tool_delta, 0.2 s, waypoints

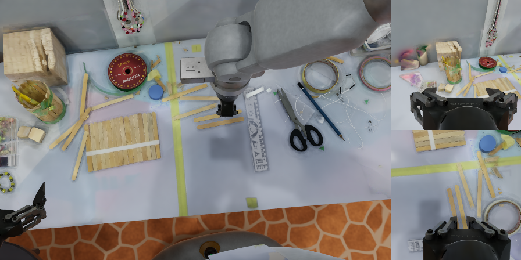R 64 966 329, 1 100 0, 0 0 100, 19. L -324 822 147, 5 57 82, 100 0 -6, 102. Camera 1004, 0 96 28, 100 0 0

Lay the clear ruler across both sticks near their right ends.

R491495489500501529514
